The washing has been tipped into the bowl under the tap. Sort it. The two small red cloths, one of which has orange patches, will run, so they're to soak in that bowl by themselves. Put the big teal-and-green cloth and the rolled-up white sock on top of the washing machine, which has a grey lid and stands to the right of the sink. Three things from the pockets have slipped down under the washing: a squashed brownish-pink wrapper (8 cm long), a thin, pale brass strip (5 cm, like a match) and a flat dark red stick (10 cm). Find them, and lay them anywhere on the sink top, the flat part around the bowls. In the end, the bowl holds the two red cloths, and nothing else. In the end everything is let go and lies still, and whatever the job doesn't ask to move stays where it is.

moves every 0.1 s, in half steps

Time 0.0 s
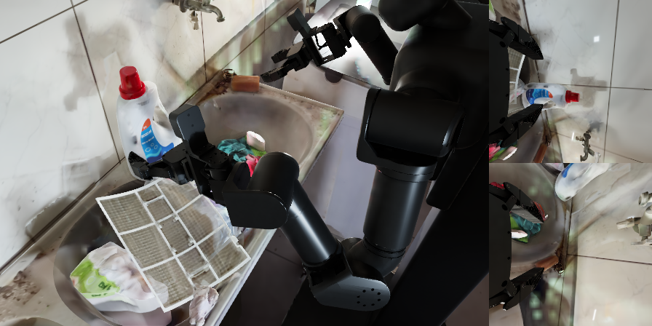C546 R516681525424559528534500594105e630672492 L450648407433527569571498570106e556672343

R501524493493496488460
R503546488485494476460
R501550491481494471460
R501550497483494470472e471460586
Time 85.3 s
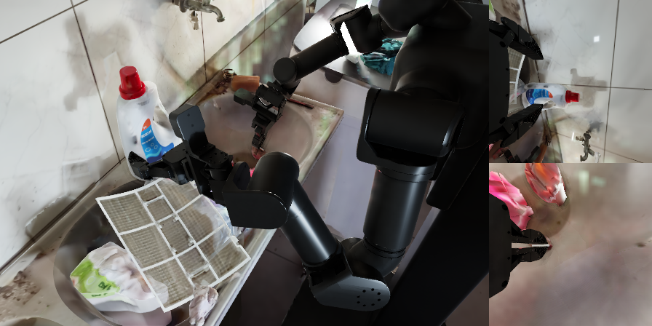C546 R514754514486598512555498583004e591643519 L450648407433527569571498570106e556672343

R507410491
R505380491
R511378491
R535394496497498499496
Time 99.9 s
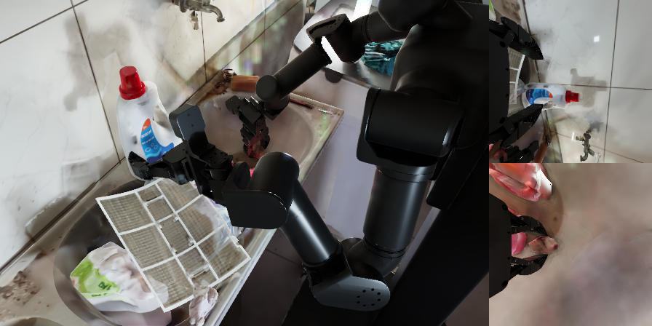C546 R514756508512595530578473556046e573642505 L450648407433527569571498570106e556672343

hold
R500454494
R496410486
R500388480495500504490
R517390478493502505490
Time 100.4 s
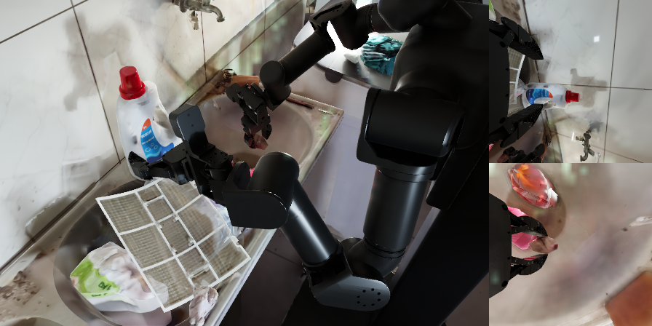C546 R516739506512595529579473555046e578636515 L450648407433527569571498570106e556672343

R542406482491504508490
R554418479489504509490
R565426484488506507490
R561426481489506509490
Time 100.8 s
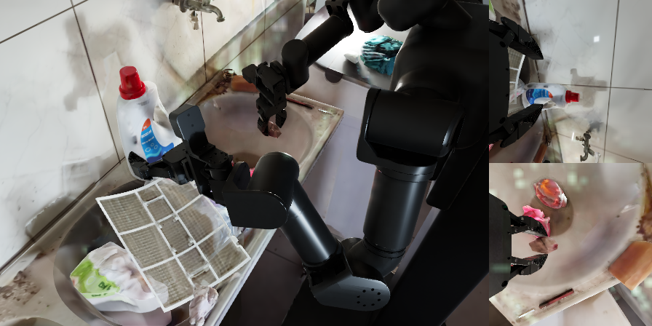C546 R527723503508597521582481554046e592629528 L450648407433527569571498570106e556672343

R562432487489506509490e567452550
R562438487488504507490e564448543
R558448499492504508490
R558460499492506506490
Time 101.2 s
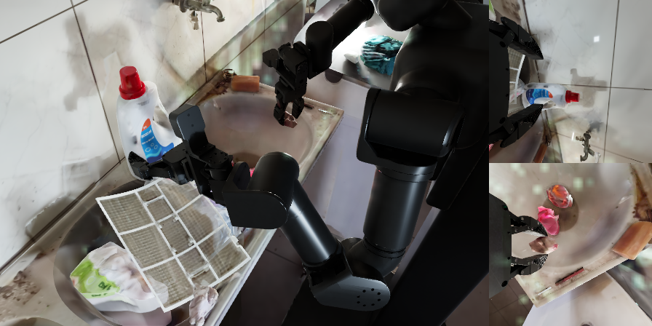C546 R538712501504599515585489552046e604622536 L450648407433527569571498570106e556672343

R562472504492504506490
R562478508492504506490
R567488515493504505490e576466516
R568494517493504505490e578466510
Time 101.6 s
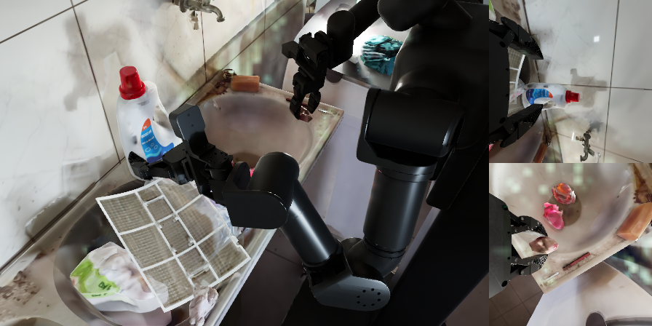C546 R552707503500600508587496549046e621616540 L450648407433527569571498570106e556672343

R569498521494504502490
R567500520494504502490
R541502511
R536514509496502502490
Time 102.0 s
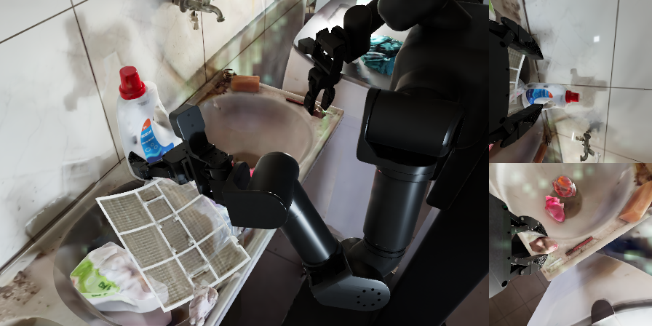C546 R562707507498600506588499547046e635612540 L450648407433527569571498570106e556672343

R534524508
R539526510497502499490
R522526501
R511526500
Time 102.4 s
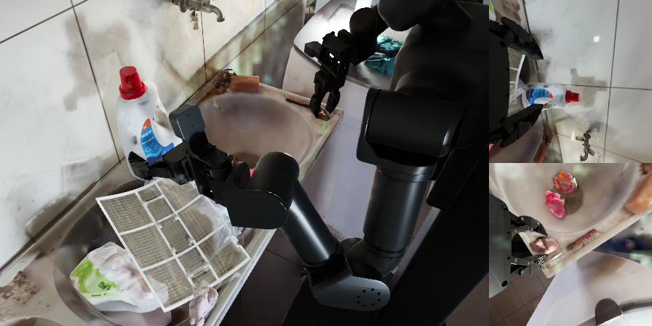C546 R567712508498600504588500547046e639612539 L450648407433527569571498570106e556672343

R506524500
R506520500
R504518500
R504518498
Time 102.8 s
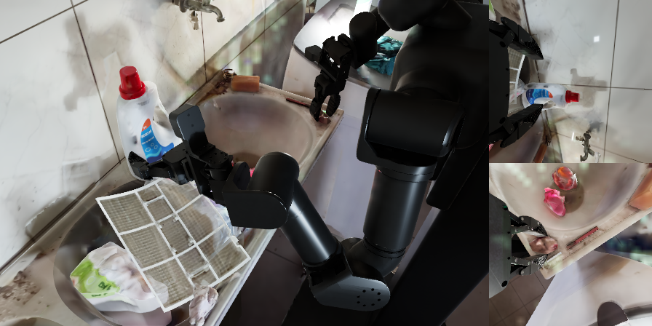C546 R567715508498600504588500547046e639613539 L450648407433527569571498570106e556672343

R502518499
R504516498
R504510498500500500514
R502506499500500500514
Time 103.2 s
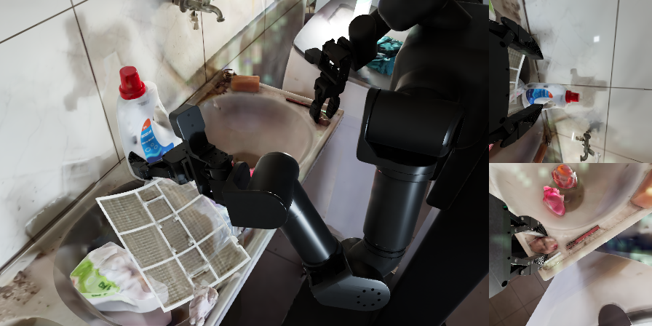C546 R567717508498600504588500547050e638614539 L450648407433527569571498570106e556672343

R502504499500500500513
R501502497498500501506
hold
hold
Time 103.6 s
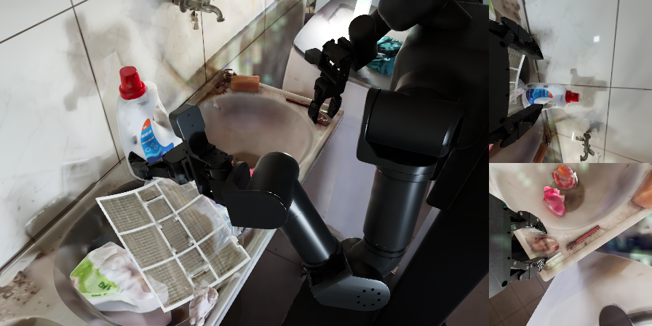C546 R567717508497600504588501547059e639613539 L450648407433527569571498570106e556672343

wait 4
R497454503
R492406506
R464380517507500510500
R449382524511498517500
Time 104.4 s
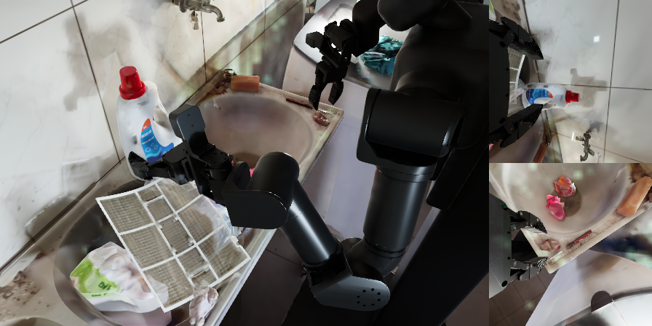C546 R565701510496600505589501546059e643609539 L450648407433527569571498570106e556672343

R446384525512498519500
R446386527511500517500
R466430517507500510500
R483472507502498506500
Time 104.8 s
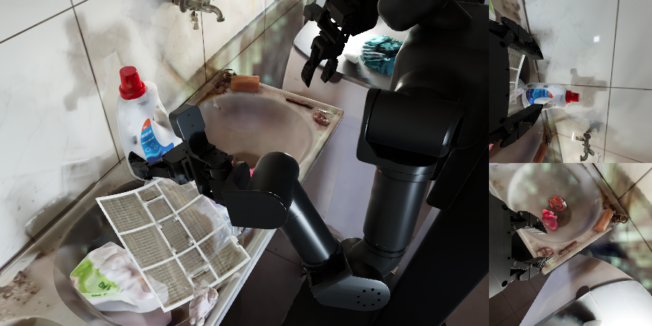C546 R558684514488599511588506547059e644605539 L450648407433527569571498570106e556672343

R497496499
R496496502
R496496502
R496496502
hold
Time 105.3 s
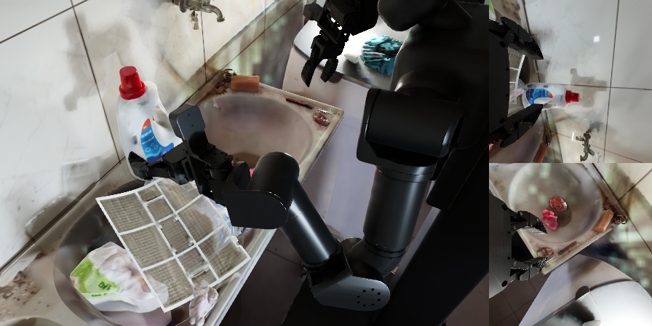C546 R558684514487599511588506547059e644605539 L450648407433527569571498570106e556672343

hold
hold
hold
hold
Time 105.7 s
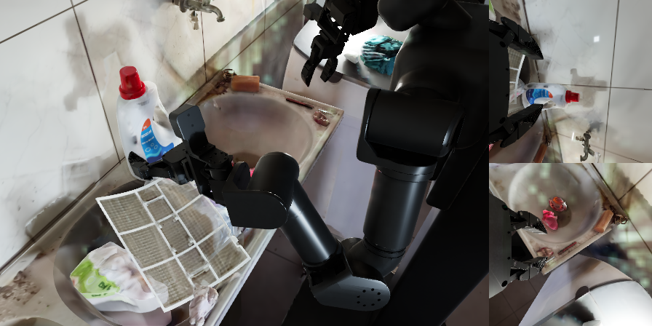C546 R557684514487599511588506547059e644605539 L450648407433527569571498570106e556672343

hold
hold
hold
hold
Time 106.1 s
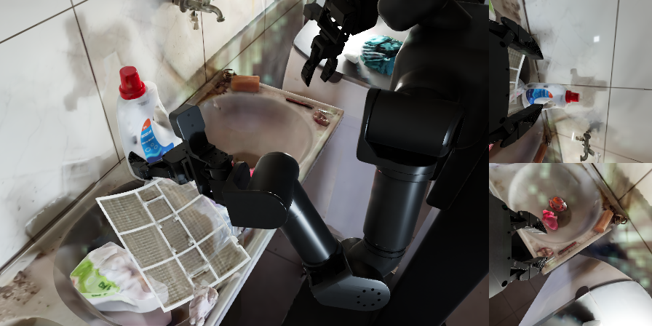C546 R557684514487599511588506547059e644605539 L450648407433527569571498570106e556672343

hold
hold
hold
hold
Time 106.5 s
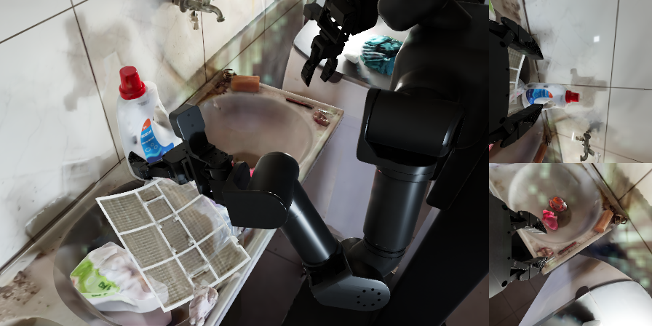C546 R557684514487599511588506547059e644605539 L450648407433527569571498570106e556672343

done
